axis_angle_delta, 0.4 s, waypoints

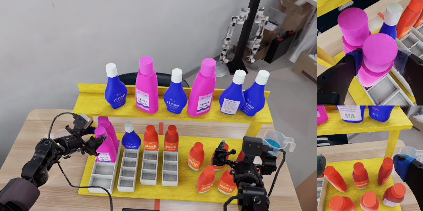R 318 -248 314, 95 -10 -30, -11 -99 0, 90. L 398 210 220, 68 -54 -50, -62 -78 0, 40. Camera -79 -25 940, 65 4 -76, 5 -100 0

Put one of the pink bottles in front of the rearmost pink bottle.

right position: 0.0 0.0 0.0
left position: -0.1 0.2 -0.3; rotation: 0.78 0.62 0.13 0.5; gripper: 6.8
